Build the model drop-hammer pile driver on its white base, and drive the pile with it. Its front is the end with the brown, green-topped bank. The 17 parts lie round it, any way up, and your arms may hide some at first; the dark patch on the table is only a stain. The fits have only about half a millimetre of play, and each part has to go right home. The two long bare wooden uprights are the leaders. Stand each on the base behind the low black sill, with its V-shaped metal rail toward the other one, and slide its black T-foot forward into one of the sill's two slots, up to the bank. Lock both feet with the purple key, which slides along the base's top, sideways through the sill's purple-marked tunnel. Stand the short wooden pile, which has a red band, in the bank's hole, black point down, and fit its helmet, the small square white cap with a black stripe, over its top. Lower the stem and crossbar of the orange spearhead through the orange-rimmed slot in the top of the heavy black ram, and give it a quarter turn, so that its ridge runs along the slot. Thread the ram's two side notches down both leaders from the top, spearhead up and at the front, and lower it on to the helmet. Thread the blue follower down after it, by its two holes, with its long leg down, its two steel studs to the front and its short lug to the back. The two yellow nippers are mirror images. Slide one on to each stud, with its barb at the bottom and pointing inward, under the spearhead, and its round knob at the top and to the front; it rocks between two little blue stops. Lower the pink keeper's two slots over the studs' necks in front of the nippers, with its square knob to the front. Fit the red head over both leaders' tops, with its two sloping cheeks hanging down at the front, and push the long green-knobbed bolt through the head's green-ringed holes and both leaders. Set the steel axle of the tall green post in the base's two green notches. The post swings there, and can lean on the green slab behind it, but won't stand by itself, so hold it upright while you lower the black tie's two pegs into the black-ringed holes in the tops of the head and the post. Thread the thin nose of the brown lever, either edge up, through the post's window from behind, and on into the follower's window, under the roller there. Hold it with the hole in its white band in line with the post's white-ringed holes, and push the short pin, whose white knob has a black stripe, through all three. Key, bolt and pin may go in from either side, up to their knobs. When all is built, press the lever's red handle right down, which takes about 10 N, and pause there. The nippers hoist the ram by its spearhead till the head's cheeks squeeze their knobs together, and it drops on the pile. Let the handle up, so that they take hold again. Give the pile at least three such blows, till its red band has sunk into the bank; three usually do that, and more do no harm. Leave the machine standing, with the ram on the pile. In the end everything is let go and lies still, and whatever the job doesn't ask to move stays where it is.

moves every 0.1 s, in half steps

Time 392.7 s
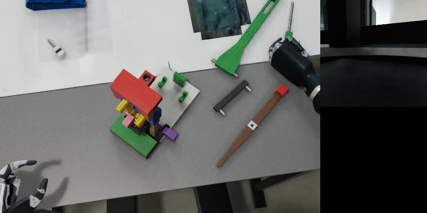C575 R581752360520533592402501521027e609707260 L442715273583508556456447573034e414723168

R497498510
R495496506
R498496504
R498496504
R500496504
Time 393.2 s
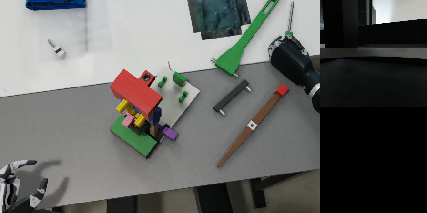C575 R581752361520532593402500521027e608707261 L442715273583508556456447573034e414723168

R500496502
hold
hold
hold
R502500500500500498474
R502502498500498498474
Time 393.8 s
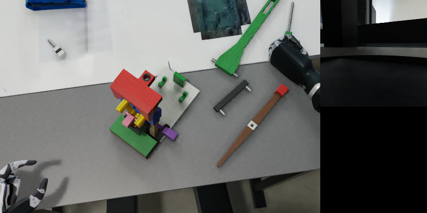C575 R580752361520532593402501521015e608707261 L442715273583508556456447573034e414723168

R502502498500498500490
R502502498500500500490
R502502500500502500490
hold
hold
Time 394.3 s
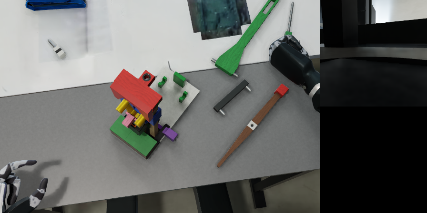C575 R581752361519531593402501520015e608707261 L442715273583508556456447573034e414723168

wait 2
R500476500
R498452500500500504490
R477448486497496516490
R462456476494496524490
R466476479494496518490
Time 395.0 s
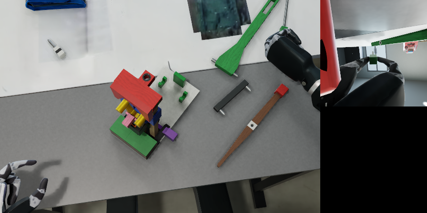C575 R575742360515534593402491519015e612705260 L442715273583508556456447573034e414723168

R458496472492494517490
R447500467490492525490
R447500469490492523490
R445496469490492523490
R437494464489490529490
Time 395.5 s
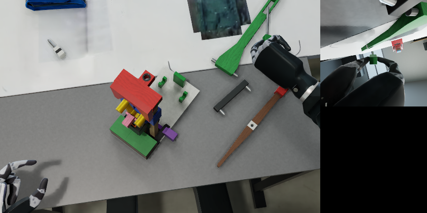C575 R563740353502543590405472515015e613707257 L442715273583508556456447573034e414723168

R447494469492492523490
R447494465492492523490
R442488458489490529490
R453490465492490523490
R453490463492490523490
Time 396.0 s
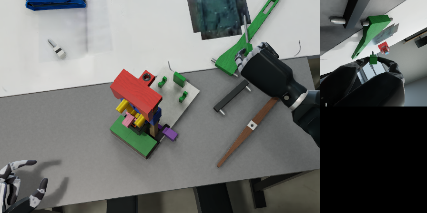C575 R552736346487547587412454512015e612711254 L442715273583508556456447573034e414723168

R448480459489490529490
R455482464492490523490
R454480459492490525490
R448468451491488531490
R441460440491484535490
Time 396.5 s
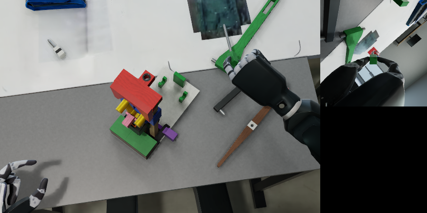C575 R541728337469547582426434510015e612714250 L442715273583508556456447573034e414723168

R444460436488484537490
R450466437487484535490
R454470437487484533490
R468484455492490523490
R472484453490490523490
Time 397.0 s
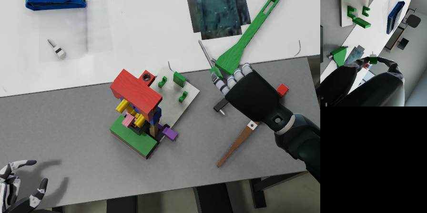C575 R531720325449543574444418510015e611719245 L442715273583508556456447573034e414723168

R467478443485488531490e498518476
R474484455490490521490
R478482456492490521490
R477472446487488529490
R482478458492492521490
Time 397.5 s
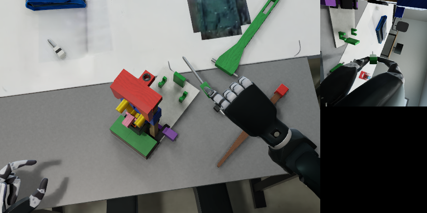C575 R526714314435538566461409514015e611722241 L442715273583508556456447573034e414723168

R484478454490492523490
R483466446487488531490
R482458434486486537490
R486456432486486537490
R492454431486486537490
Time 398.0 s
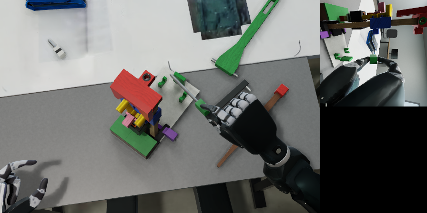C575 R523705302421525556485404522015e610726234 L442715273583508556456447573034e414723168

R496450431488486537490
R502448432488486537490
R506446432488486539490
R514444435490486539490
R518442435490486539490
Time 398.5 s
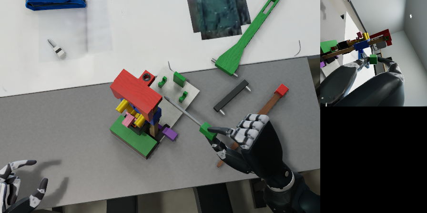C575 R524691287411502545513406531015e608730225 L442715273583508556456447573034e414723168

R517444443493488535490
R515448449495488534490
R503468472496492522490
R493486493499498508490
R488496503
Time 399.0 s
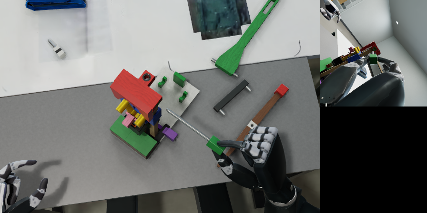C575 R526683280409488540528411535015e606732220 L442715273583508556456447573034e414723168

R487496507
R485494509500498502490e490500519
R489496505
R496494502
R500496500
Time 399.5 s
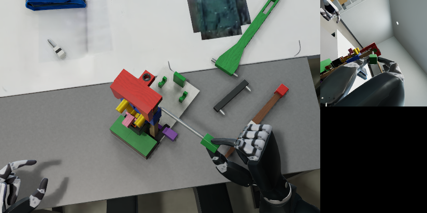C575 R524683281409488540528411535015e605733223 L442715273583508556456447573035e414723168

hold
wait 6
R500496500502500502490
R498496500
R496496502504500502490
R494496501
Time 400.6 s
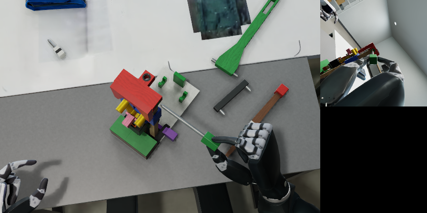C575 R524682281409486540530411535015e604733223 L442715273583508556456447573035e414723168

R492498503
R492500503
R491502505
R491500505
R490500503
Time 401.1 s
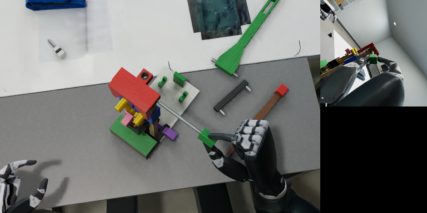C575 R522682283410485540530411534015e602734225 L442715273583508556456447573035e414723168

R490500503
R490500503
R500500500
R500500500
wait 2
R509500493
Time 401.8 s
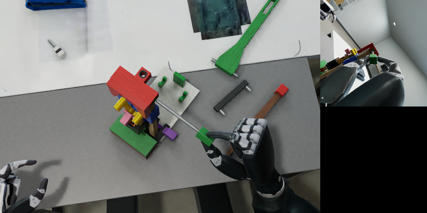C575 R522682283410484540530411534015e601734225 L442715273583508556456447573035e414723168

R517500488
R517502488
R515502487
R513504489
R503502488
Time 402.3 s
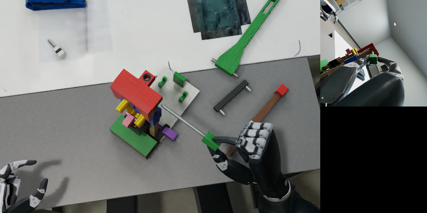C575 R524682281409485539530411534015e604733223 L442715273583508556456447573035e414723168

R495500489
R491498491
R495498493
Re506496505
R496502502e505496507
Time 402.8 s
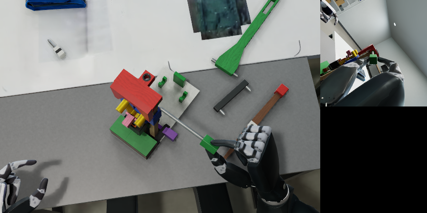C575 R523682280409485539530411535015e604733223 L442715273583508556456447573035e414723168

R495502506500500498490
R497500506
R500502504
hold
hold
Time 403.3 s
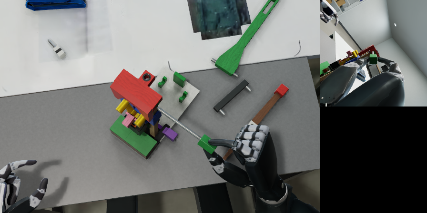C575 R522682280409485539529411534015e604733224 L442715273583508556456447573035e414723168

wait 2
R502500504
R503498506
R499498506
R493500505
R491500507
R491500507
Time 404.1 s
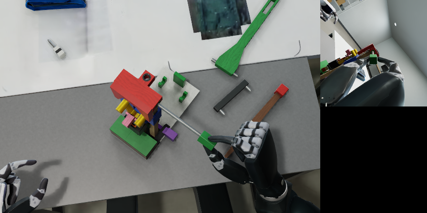C575 R522682282409485539529411534015e604733226 L442715273583508556456447573035e414723168

R491498505
R491500505
R491500505
R489500507
R493498505
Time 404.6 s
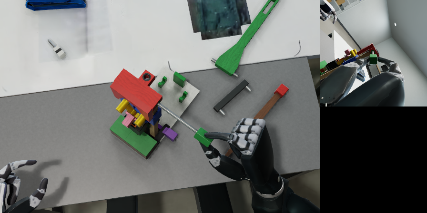C575 R521682283409485539529411534015e602733227 L442715273583508556456447573035e414723168

R496498502
hold
hold
R494500503
R489500507
R487500507
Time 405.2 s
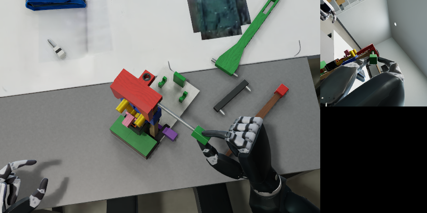C575 R519682284409485539529411534015e601733228 L442715273583508556456447573035e414723168

R487500509
R487500509
R487498509
R487500509
R487500509
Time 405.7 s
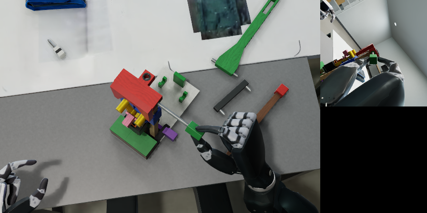C575 R517682286409485539529411534015e598734230 L442715273583508556456447573035e414723168

R487500509
R487500509
R487500509
R489500509
R487500509500498500490
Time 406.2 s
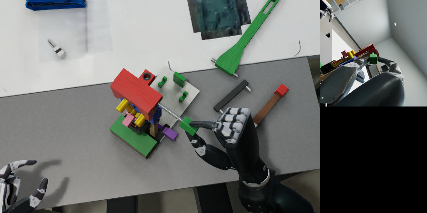C575 R515682288409485539529411534015e596734233 L442715273583508556456447573035e414723168

R485500509
R487500507
R487500507
R485500507
R485500507
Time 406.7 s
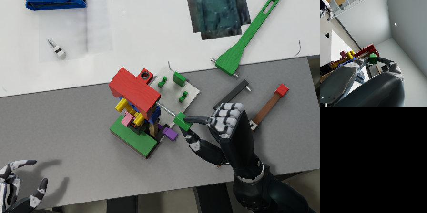C575 R512682290409485539529411534015e593734235 L442715273583508556456447573035e414723168

R487500507
R487500509500498502490
R487500507
R485500509
R485500509
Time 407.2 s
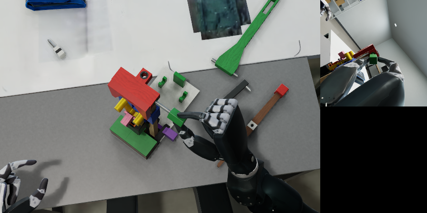C575 R509682292409485538529411534015e591735237 L442715273583508556456447573035e414723168

R487500507
R487500507
R487500509
R487500507
R500500500
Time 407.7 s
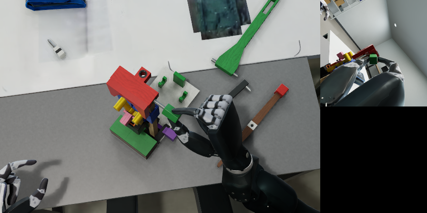C575 R507682293409484538530411534015e589735239 L442715273583508556456447573035e414723168

R500500500
R502500498
hold
hold
hold
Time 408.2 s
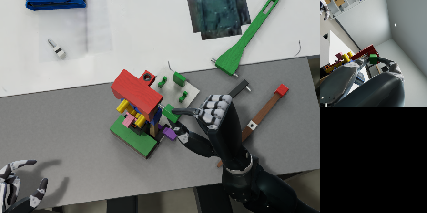C575 R507682293409484538530411534015e589735239 L442715273583508556456447573035e414723168

hold
R500500500
R502498500
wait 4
R496500504
R491500507
R491500507
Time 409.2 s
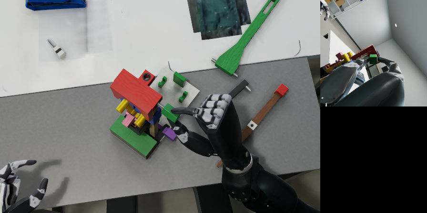C575 R507682294409485538529411534015e588734239 L442715273583508556456447573035e414723168

R489498507
R487498507
R487498509
R487498511
R489498507
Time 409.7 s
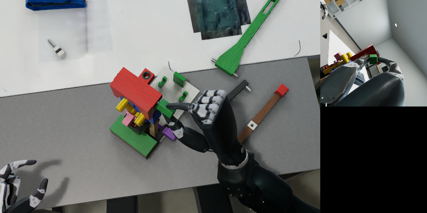C575 R505682296409485538529411535015e586734241 L442715273583508556456447573035e414723168

R494498501
hold
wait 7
R500500500500500500524
R500500500500500500524
R500500500500500500515
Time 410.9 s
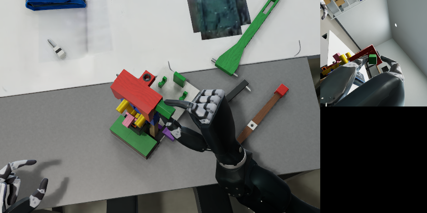C575 R504681296409485538529411535028e586734241 L442715273583508556456447573035e414723168

hold
hold
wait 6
R499496490
R498492478
R500484476500502500500
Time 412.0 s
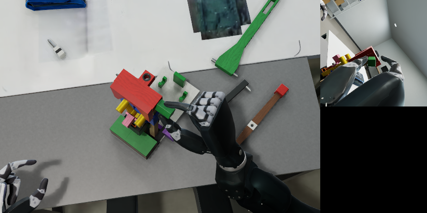C575 R504680295409484538529411534030e586735241 L442715273583508556456447573035e414723168

R504482482
R505470488504502504500
R507464491506504505500
R512452499508506505500
R516440502512508505500
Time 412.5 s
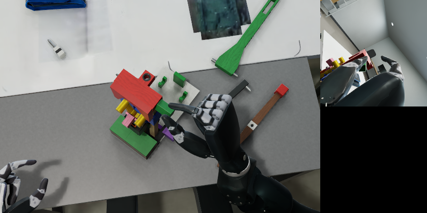C575 R506672292411481542533410530030e584734242 L442715273583508556456447573035e414723168

R521424514516512503509
R524412522520516502509e478484542
R511444535519518486506e490478543
R490484543513516471500
R483516553508514463500
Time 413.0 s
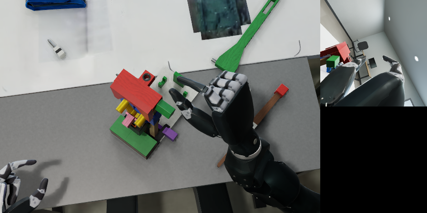C575 R508661300416485552525404514036e583730250 L442715273583508556456447573035e414723168

R491526557508514463500
R492536560506516460500e522476524
R494542560504516458500e514480519
R493548554499514464500
R493552552499512464500
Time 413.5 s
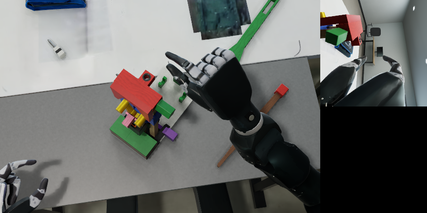C575 R506672314423510563495401510036e588725256 L442715273583508556456447573035e414723168

R497536536500508476500
R495538532500508476500
R493552533499508470500
R493548531498508474500
R499548532498508476500e500496504
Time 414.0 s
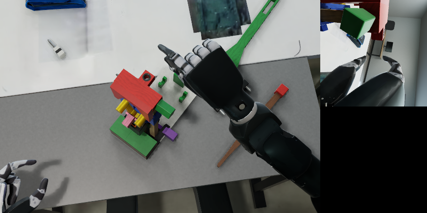C575 R504682321431526567476404512036e590721259 L442715273583508556456447573035e414723168

R499558534497508472500e499496506
R497556528496506476500
R501552528498508476500
R503560532497508470500
R507552531496508474500
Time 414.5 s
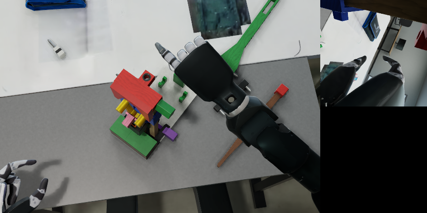C575 R504697329445543571454413518036e590720261 L442715273583508556456447573035e414723168

R513548531498508474500
R517556532499510472500
R515552530498508476500
R521550530498508474500
R525554532497510470500
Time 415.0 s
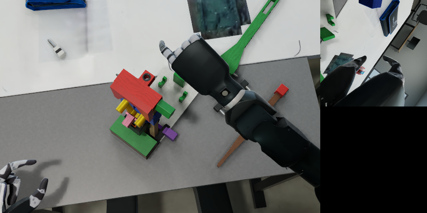C575 R507710336461555574438425523036e591717263 L442715273583508556456447573035e414723168

R523546528498510476500
R527544529498510476500
R535552531499510470500
R534542527498510474500
R537540530498510476500
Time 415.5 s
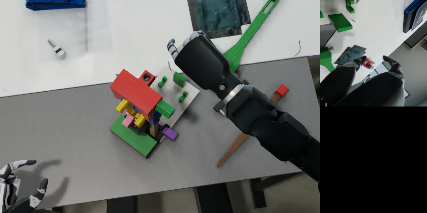C575 R514722343481562576425440530036e592714265 L442715273583508556456447573036e414723168

R543544532499512472500
R538540526498510476500
R542534526498510476500
R550538529499512470500
R546534526498512474500
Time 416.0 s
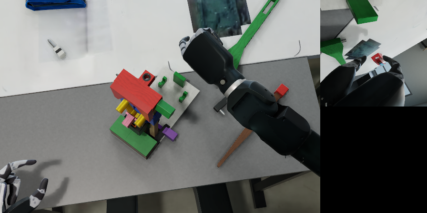C575 R523732349502565576417459538036e593712267 L442715273583508556456447573036e414723168

R548528525500512476500
R556530527501512472500
R550528523498510476500
R556524523500512476500
R562522526501514472500
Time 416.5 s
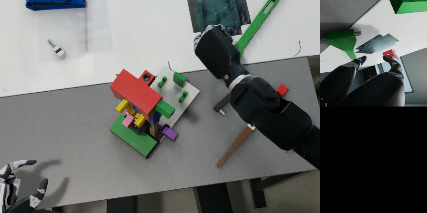C575 R535739354523562575414476546036e594709269 L442715273583508556456447573036e414723168

R554522521500512476500
R556516521500512476500
R562518522500512474500
R560516522500512476500
R552514521500510482500
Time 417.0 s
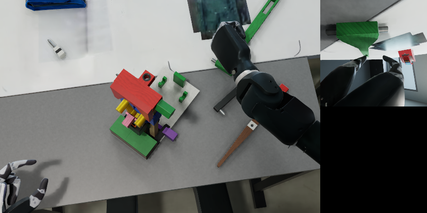C575 R548744359542555572416493554036e594707270 L442715273583508556456447573036e414723168

R541512518501508486500
R535512517501506488500
R527512513499504490500
R515506507499502494500
R509506507
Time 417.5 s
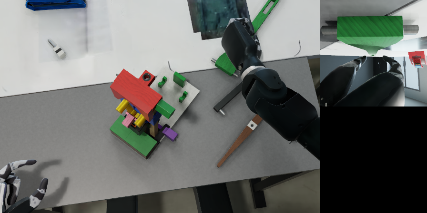C575 R555746362549551571418499558036e593706271 L442715273583508556456447573036e414723168

R507508509
R509512509500502498500
R507512509
R503512508
R501508506
